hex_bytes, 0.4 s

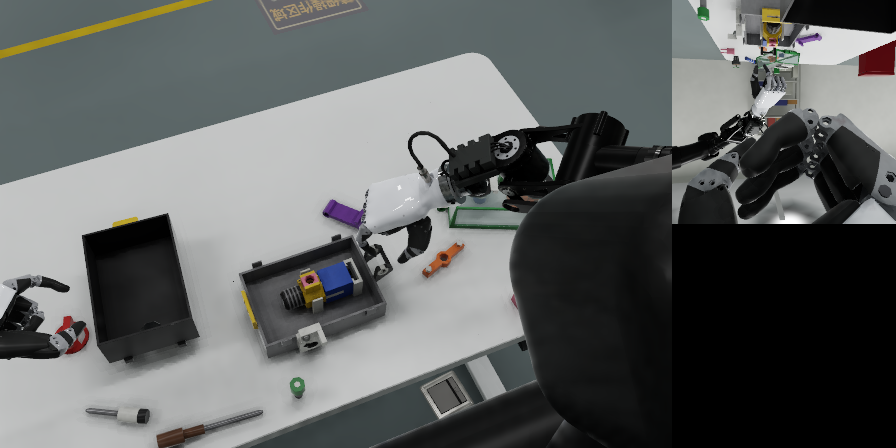R 77 866 527, -16 84 -52, -98 -6 21, 32, tips -68 111 187, -75 167 204, -73 119 151, -92 124 140, -112 129 130. L -319 725 368, 82 28 50, -53 1 85, 50, tips 48 106 185, 51 189 195, 53 126 143, 74 131 135, 94 134 126. Camera 968, 0 83 56, 100 0 0

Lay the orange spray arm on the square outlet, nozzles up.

6D168582C7058D29B7ACD80080080080080080080080080080080080080080080080080080080080080066E800800800800800800800800800800800800800800800
